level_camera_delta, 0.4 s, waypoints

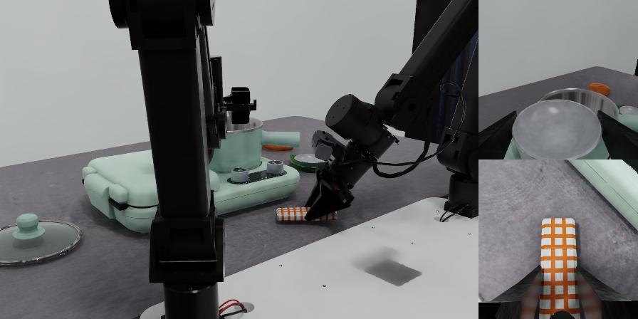R 127 341 867, -61 79 4, 4 -2 100, 33. L -63 152 914, -5 2 100, 100 0 5, 78. Camera 361, 0 27 96, 100 0 0

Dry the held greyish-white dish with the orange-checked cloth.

R506451510498501498488 L509501504500503500488
